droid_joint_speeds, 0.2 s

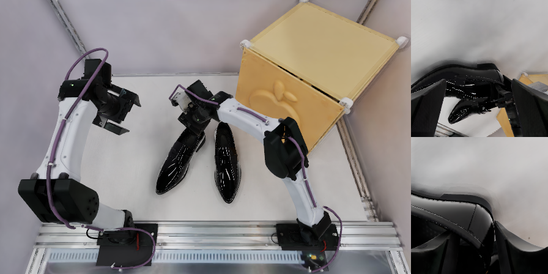R joints 43 131 113 -41 -9 -14, 384 81 78, 27 48 -84, 87 -50 -1, 42. L joints 1 86 90 -69 -3 -66, 336 285 229, 42 5 -91, 84 -40 37, 85. Camera -114 16 859, 51 3 -86, 1 -100 -3

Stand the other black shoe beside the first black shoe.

[-0.05, 0.11, 0.53, -0.49, -0.29, -0.35, 1.00, 0.00, 0.00, 0.00, 0.00, 0.00, 0.00, 0.00]
